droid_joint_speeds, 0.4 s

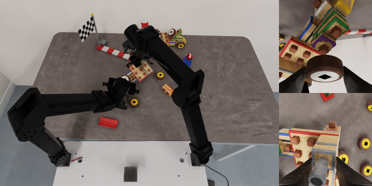R joints 36 128 133 -75 15 -5, 439 -52 190, 40 -2 -92, 55 -79 26, 32. L joints -52 93 50 10 -36 165, 349 34 147, 87 -15 -47, 22 97 9, 51. Camera -142 -32 836, 52 -1 -86, 0 -100 1

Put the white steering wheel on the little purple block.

[0.00, 0.00, 0.00, 0.00, 0.00, 0.00, 1.00, 0.00, 0.03, -0.09, 0.22, -0.02, 0.16, 0.89]
